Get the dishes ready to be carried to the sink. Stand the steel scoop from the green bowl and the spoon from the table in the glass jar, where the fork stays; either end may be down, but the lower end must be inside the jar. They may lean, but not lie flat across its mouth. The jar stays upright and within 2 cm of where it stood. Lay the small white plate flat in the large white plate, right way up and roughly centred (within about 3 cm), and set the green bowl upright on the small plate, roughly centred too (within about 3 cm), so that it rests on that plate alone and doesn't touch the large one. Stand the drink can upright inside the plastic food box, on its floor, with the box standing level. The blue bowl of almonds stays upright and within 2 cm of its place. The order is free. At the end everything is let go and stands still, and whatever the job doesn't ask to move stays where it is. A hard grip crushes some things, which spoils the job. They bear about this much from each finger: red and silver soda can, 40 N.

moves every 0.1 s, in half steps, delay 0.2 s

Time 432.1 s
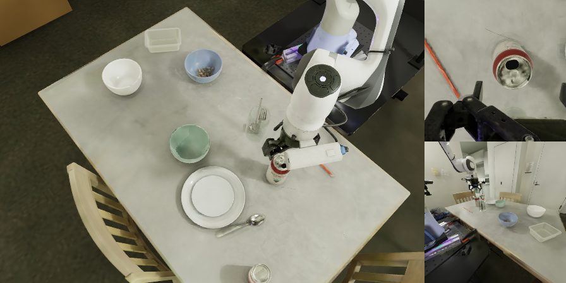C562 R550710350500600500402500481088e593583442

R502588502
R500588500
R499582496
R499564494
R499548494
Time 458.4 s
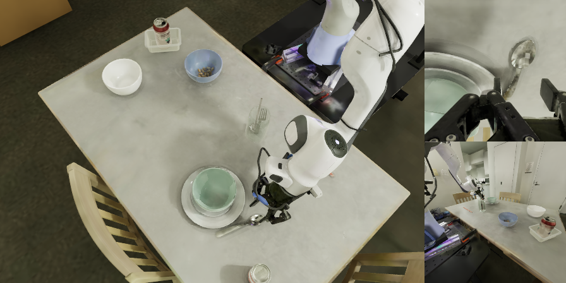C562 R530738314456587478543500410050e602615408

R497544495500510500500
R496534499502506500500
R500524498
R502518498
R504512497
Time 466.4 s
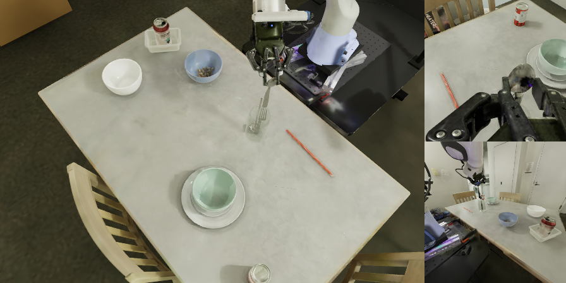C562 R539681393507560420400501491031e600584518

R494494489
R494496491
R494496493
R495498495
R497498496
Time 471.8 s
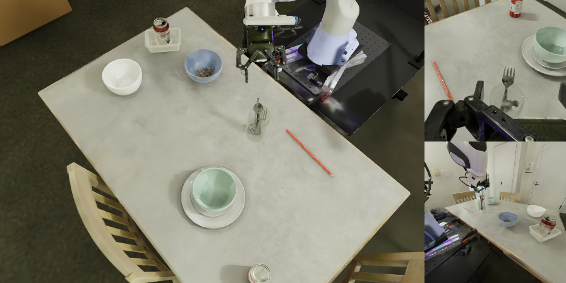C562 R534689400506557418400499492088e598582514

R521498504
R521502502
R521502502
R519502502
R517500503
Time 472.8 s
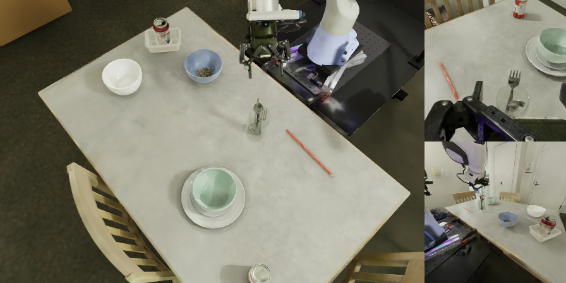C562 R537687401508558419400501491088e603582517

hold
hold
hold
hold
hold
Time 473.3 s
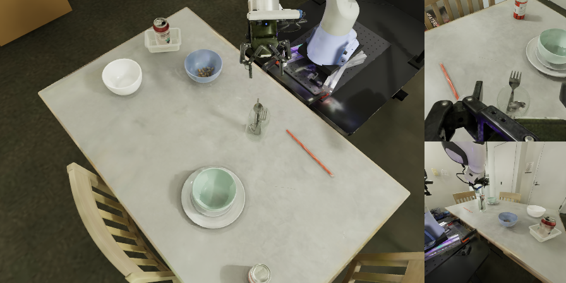C562 R537687401508558419400501491088e603583517

hold
hold
hold
hold
hold
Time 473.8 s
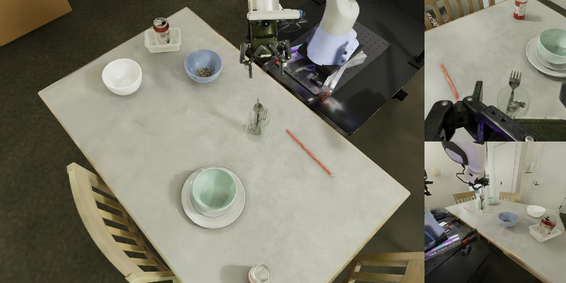C562 R537687401508558419400501491088e603583517

hold
hold
hold
hold
hold
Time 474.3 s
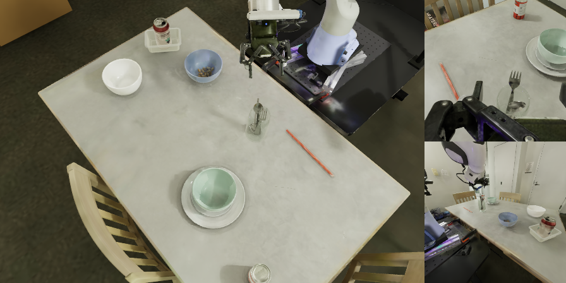C562 R537687401508558419400501491088e603583517

done
